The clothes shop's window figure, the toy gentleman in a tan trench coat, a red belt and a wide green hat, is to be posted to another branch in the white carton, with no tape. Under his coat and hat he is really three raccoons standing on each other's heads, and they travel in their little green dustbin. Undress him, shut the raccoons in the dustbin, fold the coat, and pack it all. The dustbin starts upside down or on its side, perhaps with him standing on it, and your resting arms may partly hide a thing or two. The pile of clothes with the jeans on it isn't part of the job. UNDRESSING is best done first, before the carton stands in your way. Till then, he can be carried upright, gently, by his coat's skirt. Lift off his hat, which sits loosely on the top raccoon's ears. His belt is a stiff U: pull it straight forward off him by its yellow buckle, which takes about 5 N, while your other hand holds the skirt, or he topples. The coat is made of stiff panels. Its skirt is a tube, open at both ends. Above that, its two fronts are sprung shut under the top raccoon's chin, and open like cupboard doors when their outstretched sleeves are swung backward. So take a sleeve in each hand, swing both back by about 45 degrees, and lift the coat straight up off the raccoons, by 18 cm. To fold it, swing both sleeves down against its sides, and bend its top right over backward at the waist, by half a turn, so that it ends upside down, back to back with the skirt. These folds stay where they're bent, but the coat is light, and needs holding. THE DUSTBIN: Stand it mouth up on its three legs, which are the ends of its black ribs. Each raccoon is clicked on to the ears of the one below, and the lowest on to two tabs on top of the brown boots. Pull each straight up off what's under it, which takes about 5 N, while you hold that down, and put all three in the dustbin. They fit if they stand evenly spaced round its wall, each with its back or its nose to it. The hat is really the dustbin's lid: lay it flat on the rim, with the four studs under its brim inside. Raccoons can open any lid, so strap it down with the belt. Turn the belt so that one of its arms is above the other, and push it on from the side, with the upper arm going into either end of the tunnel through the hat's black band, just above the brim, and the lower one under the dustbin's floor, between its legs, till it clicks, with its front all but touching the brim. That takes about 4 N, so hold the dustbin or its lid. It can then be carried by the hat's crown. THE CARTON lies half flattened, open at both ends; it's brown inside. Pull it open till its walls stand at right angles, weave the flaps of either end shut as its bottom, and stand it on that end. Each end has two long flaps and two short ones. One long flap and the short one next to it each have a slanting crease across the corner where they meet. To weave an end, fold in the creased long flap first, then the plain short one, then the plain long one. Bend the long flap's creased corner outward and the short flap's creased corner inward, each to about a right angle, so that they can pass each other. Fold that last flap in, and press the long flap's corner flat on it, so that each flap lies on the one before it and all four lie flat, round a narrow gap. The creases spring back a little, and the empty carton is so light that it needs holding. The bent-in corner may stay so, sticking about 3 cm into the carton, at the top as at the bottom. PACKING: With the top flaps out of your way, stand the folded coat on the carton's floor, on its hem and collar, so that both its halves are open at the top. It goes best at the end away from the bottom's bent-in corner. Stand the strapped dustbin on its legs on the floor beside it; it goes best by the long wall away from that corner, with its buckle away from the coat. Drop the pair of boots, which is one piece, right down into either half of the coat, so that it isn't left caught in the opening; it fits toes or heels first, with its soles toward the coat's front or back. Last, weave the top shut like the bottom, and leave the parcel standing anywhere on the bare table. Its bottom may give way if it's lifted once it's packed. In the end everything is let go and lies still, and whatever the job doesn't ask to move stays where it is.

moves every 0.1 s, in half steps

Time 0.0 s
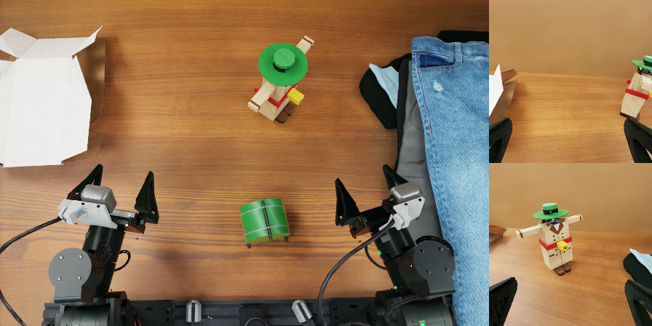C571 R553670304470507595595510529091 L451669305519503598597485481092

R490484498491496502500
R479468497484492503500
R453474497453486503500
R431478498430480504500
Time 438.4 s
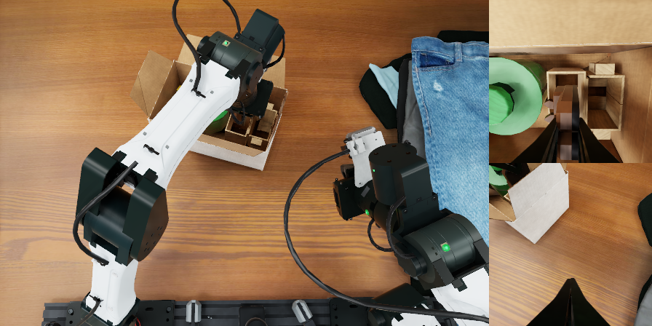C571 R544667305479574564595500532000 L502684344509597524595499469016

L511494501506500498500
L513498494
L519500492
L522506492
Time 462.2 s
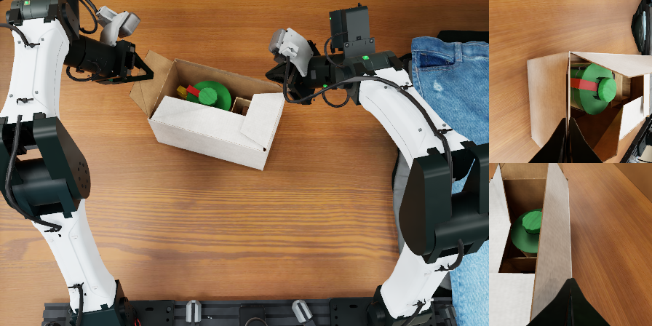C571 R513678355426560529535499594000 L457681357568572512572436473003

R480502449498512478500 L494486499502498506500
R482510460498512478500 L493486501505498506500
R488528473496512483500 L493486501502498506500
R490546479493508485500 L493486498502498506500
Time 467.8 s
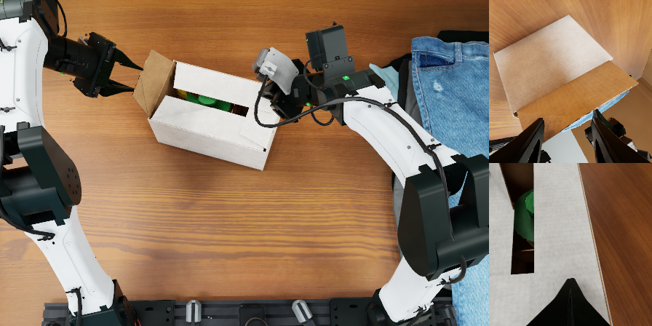C571 R511684350436570532542497591000 L452674352568572511537452580040

R500516484496498495500 L529498504452454493500
R500518484495498497500 L532502513461460494500
R500518484495498497500 L538504515466468494500
R501518486496498495500 L541504518469472494500
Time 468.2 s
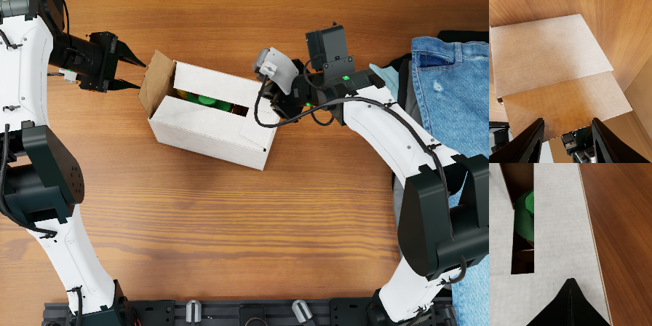C571 R511685350436570532542497591000 L454674353568572511519468593040

R501518486496500495500 L541506518472474495500
R501518486495500497500 L541506518472474495500
R501518486493498495500 L540504516475476495500
R500516484493498495500 L537504513478478495500
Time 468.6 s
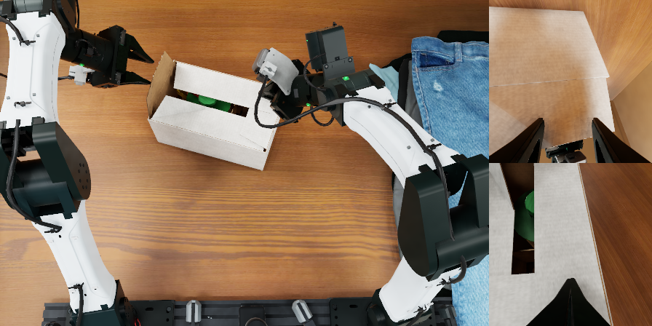C571 R511685350436570532542497591000 L458675356568572511508478597040

R500516487496500495500 L530502508483484496500
R500516487496500495500 L525502505486488496500
R501516486493498495500 L510514494485492497500
R500516484493498495500 L500524484485494497500
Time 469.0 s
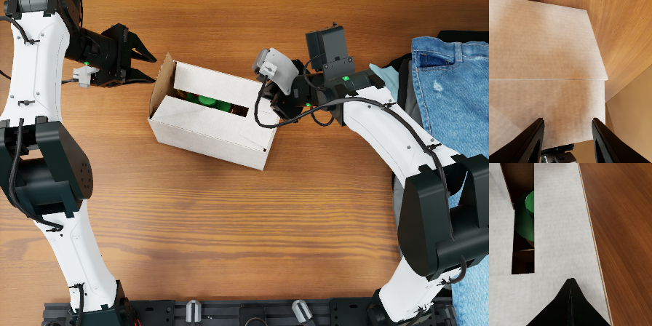C571 R511685350436570532542497591000 L459676357569572511502483599040

R500516487496500495500 L494494490497496500500
R500516487496498495500 L493462495507498502500
R501516486493498495500 L478444495514498501500
R500516487495500497500 L464430494518498503500
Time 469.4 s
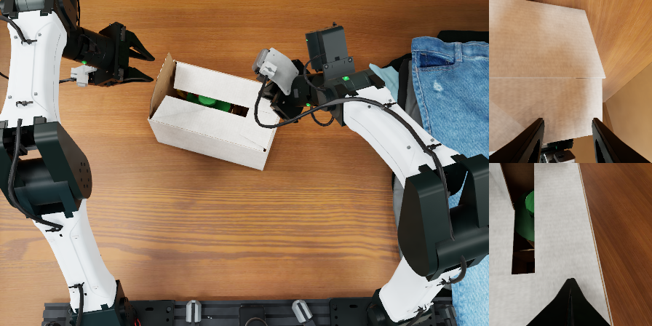C571 R511685350436570532542497591000 L458675357569572512502483598040

R500516487496500495500 L454430489519500510500
R501516486496500495500 L454428489524500519500
R501516486493498495500 L498444486522504539494
R501516486493498495500 L540460479518504556494
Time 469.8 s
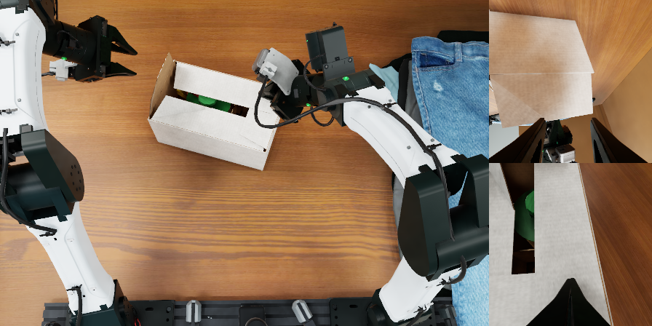C571 R511685350436570532542497591000 L452668357562576518503474597036

R500514487496500495500 L567468478519502576488
R500514487496498495500 L583478475516498588488
R500516487493498495500 L567476483522490591488
R500516487493500495500 L546470496527482592488
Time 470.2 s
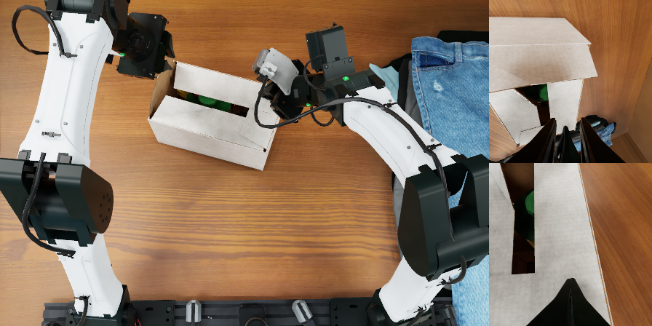C571 R511685350436570532542497591000 L469665355537590523521468592020

R500516487496498495500 L517484499521480579489
R500516487496498495500 L498496501515480565491
R500516487493500495500 L476508499506482542494
R500516487493500495500 L459524495496484527495
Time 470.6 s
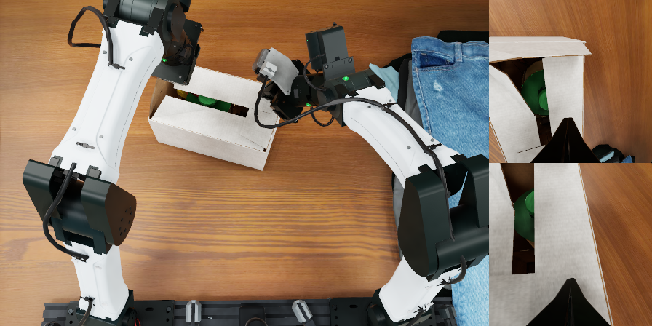C571 R511685350436570532542497591000 L475665354508595530529469590001

R500516487496498495500 L465526493493488516500
R500516487495498497500 L472524492493490511500
R500516487495500497500 L478520492493492511500
R500516487496500495500 L481518493496492511500
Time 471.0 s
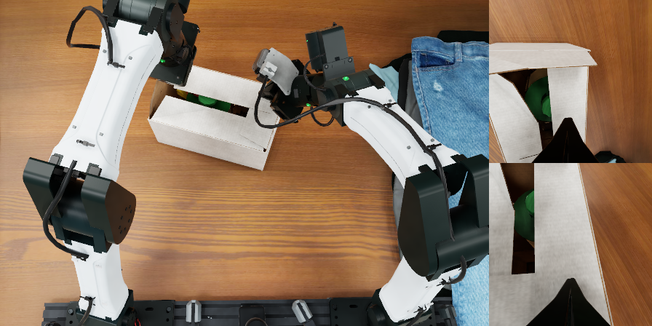C571 R511685350436570532542497591000 L473666354504596529528471591000

R501516486493498495500 L482514494496492511504
R501516486493498495500 L482514494498492510500
R500516487496500495500 L483512496498492510500
R500516487496500495500 L485512494498492510500
R501516486493500495500 L483512496498492510500
R501516486493498495500 L485512494498494510500
R500516487495498497500 L485512494498494510500
R500516487496500495500 L485512494498494510500
R500516487496500495500 L485512494498494510500
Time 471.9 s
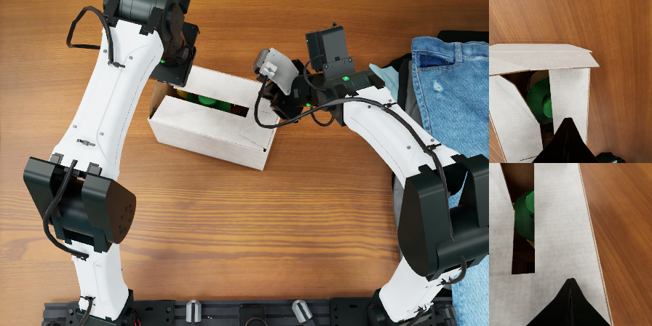C571 R511685350436570532542497591000 L473666354504596529528472592000

R501516486493500495500 L485512494498494510500
R501516486493498495500 L488510495498494507500
R500516487495498497500 L492504496498496504500
R500516487496500495500 L496500498
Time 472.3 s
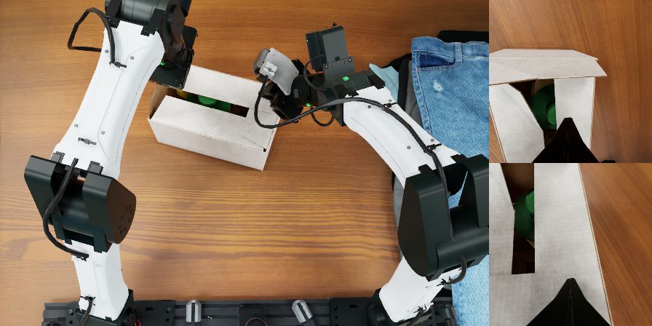C571 R511685350436570532542497591000 L471668353500596527528474592000

R500516487495498497500
R501516486493500495500
R500516487493500495500 L498492501506498501500
R500516487496500495500 L497482505513498500500
R500516487496498495500 L494500505513498503500
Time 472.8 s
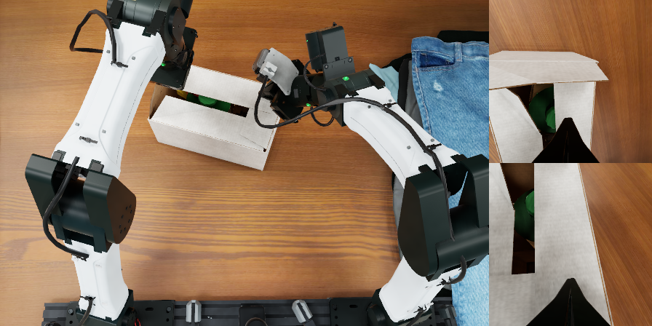C571 R511685350436570532542497591000 L471670354499596528527473593000

R500516487493498495500 L488508502512498505500
R500516487493500495500 L490514498509498505500
R500514487496500495500 L495514497510500502500
R500516487496500495500 L499514498511500501500
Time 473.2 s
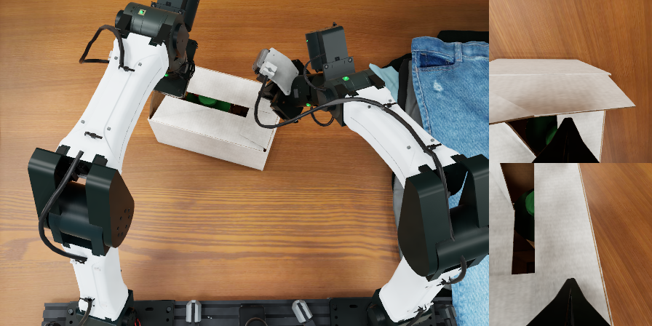C571 R511685350436570532542497591000 L469678355496596528527474593000

R500516487493498495500 L500510497510500499500
R501516486493498495500 L502496496510500499500
R500516487496500495500 L503484497510502499500
R500516487496500495500 L506472498510502497500
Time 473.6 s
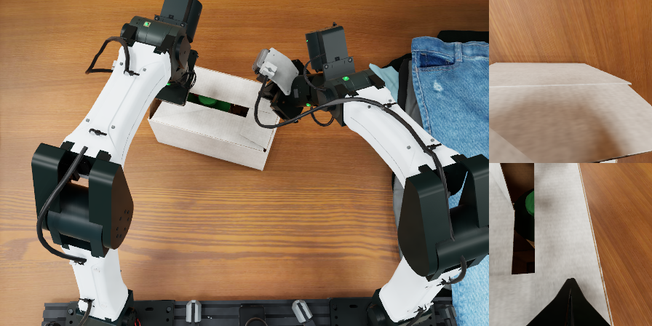C571 R511685350436570532542497591000 L469685354494596528527475593000

R500516487493500495500 L507466496512502495500
R501516486493498495500 L508462485511502491500
R500516487495498497500 L509462474510504487500
R500514487496500495500 L507460465508504485500
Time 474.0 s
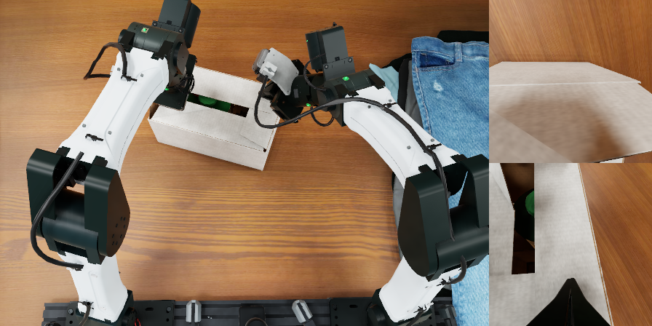C571 R511685350436570532542497591000 L468685352495596528527475593000

R500516487496500495500 L506460461507504484500
R501516486493500495500 L507462458507506484500
R501516486493498495500 L504464455507506484500
R500516487495498497500 L513472447503506485500
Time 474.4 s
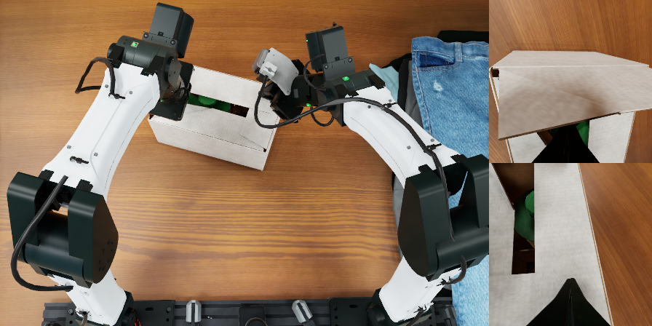C571 R511685350436570532542497591000 L469681345502595530527471592000

R500516487496500495500 L523478444501506486500
R500516487496500495500 L525482445500506487500
R500516487493498495500 L523482450501506489500
R501516486493498495500 L523480462504506489500
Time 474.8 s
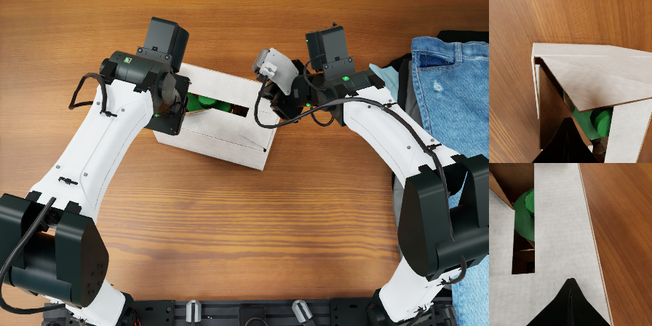C571 R511685350436570532542497591000 L469681338504596528526472593000

R500516487496500495500 L525478471504506489500
R500516487496500495500 L524478482505506491500
R500516487493500495500 L524480488505504491500
R500516487493498495500 L518470503504504492500
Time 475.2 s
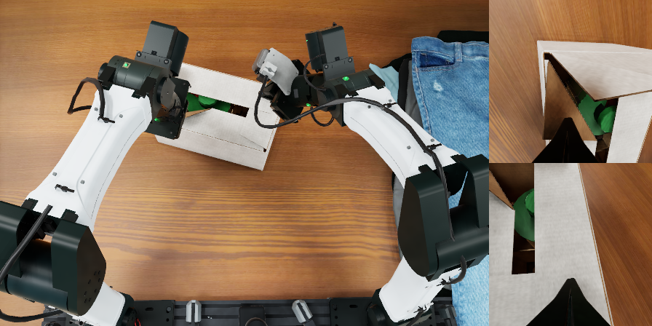C571 R511685350436570532542497591000 L469681336504596528526472593000

R500516487495498497500 L515460518504506492500
R500514487496500495500 L515436537505506491500
R500516487496500495500 L514426551505506491500
R500516487493500495500 L507422546505510491514
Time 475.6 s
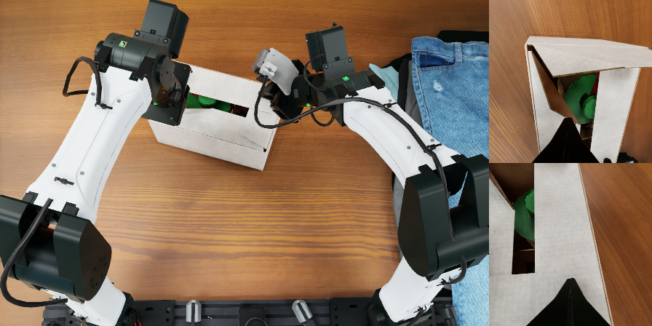C571 R511685350436570532542497591000 L470673340506596527525473593002

R501516486493498495500 L500418544507514489508
R500516487495498497500 L495430535506536492514
R500516487496500495500 L494444531509558495510
R500516487496500495500 L490468522510586502519
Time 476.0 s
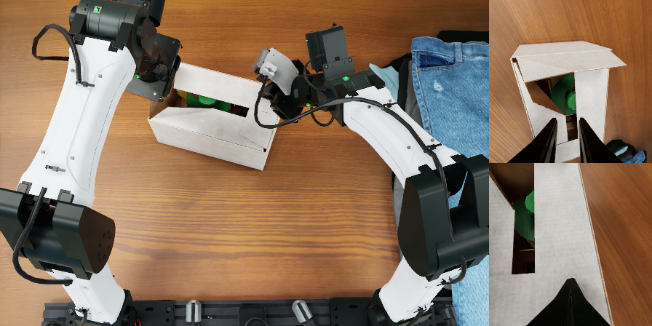C571 R511685350436570532542497591000 L467663345511596526537472588022

R500516487493500495500 L489482517514606507513
R501516486493498495500 L486488514516620510514
R500516487495498497500 L486490514517628511509
R500516487496500495500 L486488514519632510500
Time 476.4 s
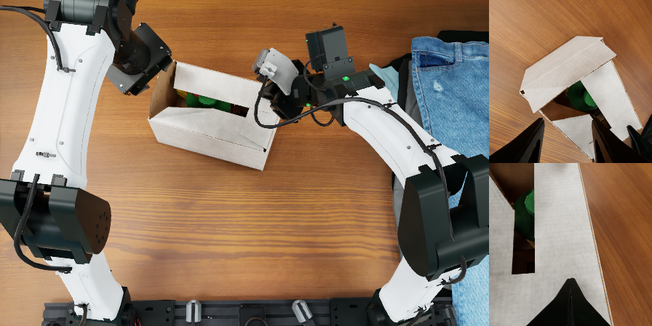C571 R511685350436570532542497591000 L462664347518596520578474557040

R500516487496500495500 L487488516520632512500
R500516487493500495500 L492492515520620509500
R501516486493498495500 L494496515521606506500
R500516487495498497500 L501508510514578501500
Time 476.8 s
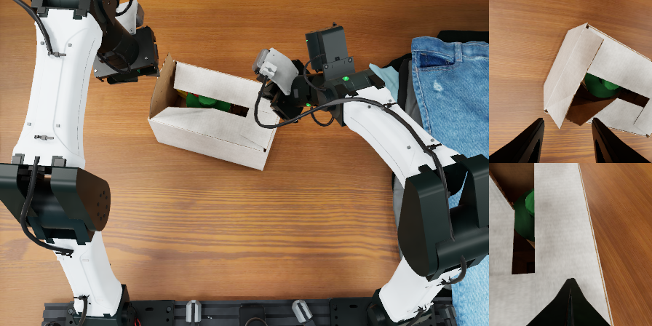C571 R511685350436570532542497591000 L458665348521597513597478508040

R500516487496500495500 L504520505507554496500
R500516487496500495500 L507514499503532495500
R500516487493500495500 L509510492499520493500
R500516487493498495500 L510504497499512493500
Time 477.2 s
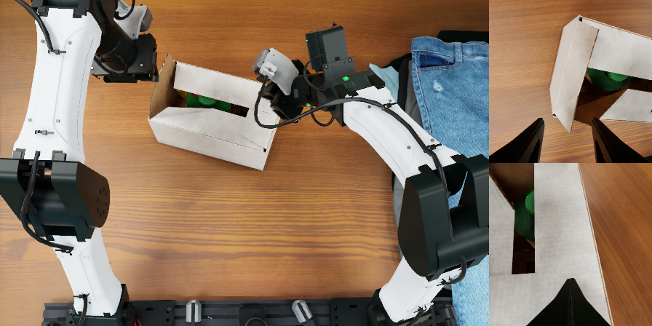C571 R511685350436570532542497591000 L458667347522597510597479494040

R500516487495498497500 L510502499501508494500
R500514487496500495500 L510500499501506494500
R500516487496500495500 L509500498501506494500
R500516487493500495500 L510500499501506494500
R501516486493498495500 L510500499501506494500
R500516487495498497500 L510500499501506494500
R500516487496500495500 L509500498499506493500
R500516487496500495500 L509500498499506493500
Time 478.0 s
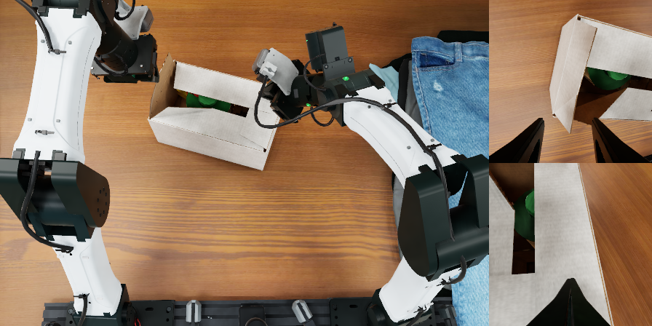C571 R511685350436570532542497591000 L458667347522597510597478492040

R501516486493500495500 L508500501501504494500
R500516487493498495500 L507500502501504494500
R500516487495498497500 L506500501501504494500
R500516487496500495500 L507500502501504494500
R500516487496500495500 L506498501
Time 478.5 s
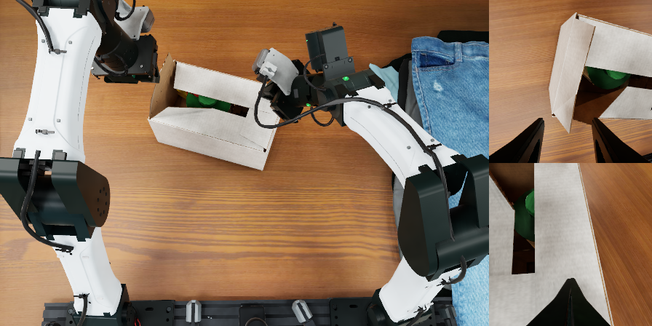C571 R511685350436570532542497591000 L458667347523597510597478491040

R500516487493500495500 L506498501
R500516487493498495500 L506498501
R500516487495498497500 L506498501
R500516487496500495500 L506498501
R500516487496500495500 L506498501
R500516487495500497500 L510492502506502495500
R500516487493498495500 L511486504512500495500
R500516487493500495500 L518500503510500497500
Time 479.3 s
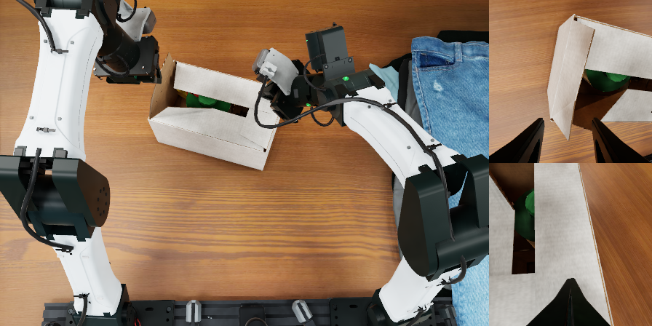C571 R511685350436570532542497591000 L459670348524597510597477490040

R500516487496500495500 L526504497509502498500
R500516487496500495500 L525504495509498498500
R500516487493498495500 L520504496509494498500
R500516487495498497500 L506496498505476496500
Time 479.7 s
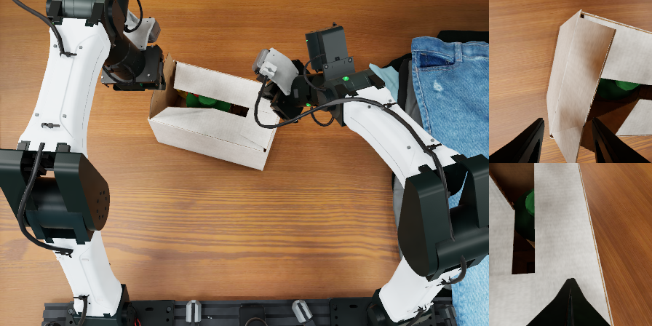C571 R511685350436570532542497591000 L459677348524597509597476492040

R500516487496500495500 L489488499499458493500
R500516487495500497500 L488484502495442491500
R500516487493500495500 L491486505491432489500
R500516487493500495500 L491478508491428489500
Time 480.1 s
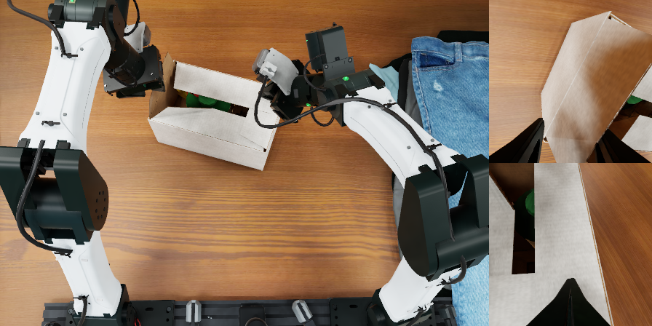C571 R511685350436570532542497591000 L459679348525597508595474517040

R500516487496498495500 L492470512491426489500
R500516487496498495500 L493468514495436491500
R500516487495500497500 L493466516499448493500
R500516487495500497500 L494482505499468496500
